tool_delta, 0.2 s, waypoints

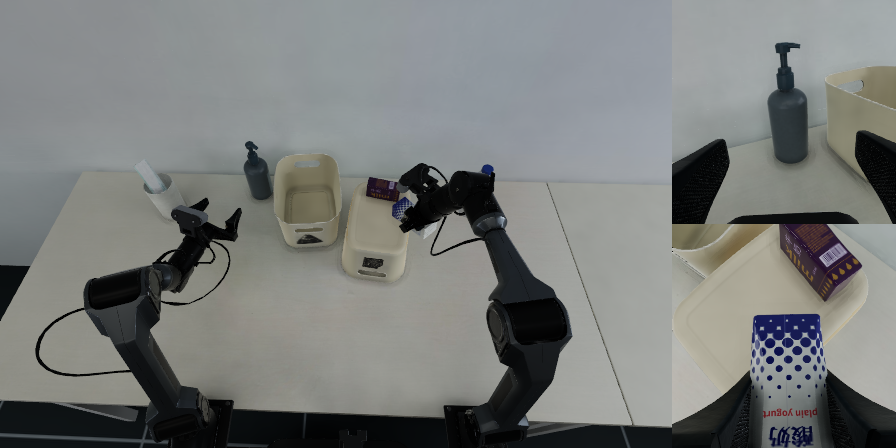R 180 732 511, -30 89 34, 77 1 64, 45. L -308 792 580, 33 12 94, 94 1 -33, 92. Camera 952, -1 83 56, 100 1 0

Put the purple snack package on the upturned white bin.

R522474499511509476455 L500500500500500500501
